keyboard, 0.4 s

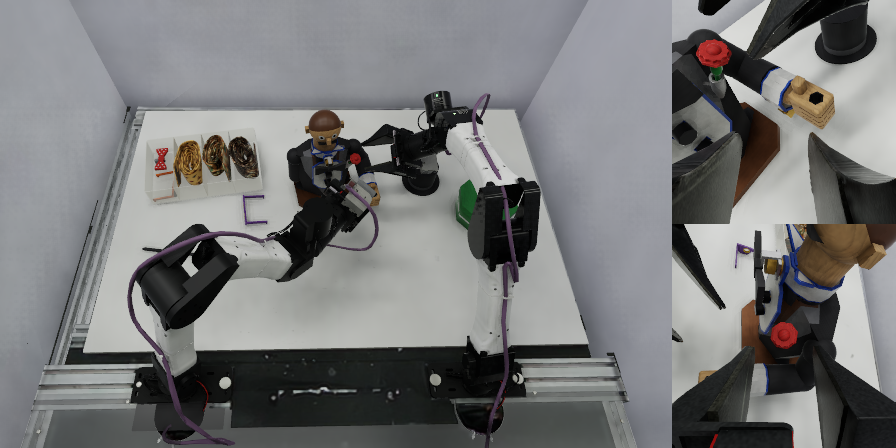R 100 794 641, -71 68 17, -11 -35 93, 53. L 59 826 552, 55 12 82, 78 28 -57, 49. Camera 962, 2 87 50, 100 -3 0

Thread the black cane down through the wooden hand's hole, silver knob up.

R> f1 x1
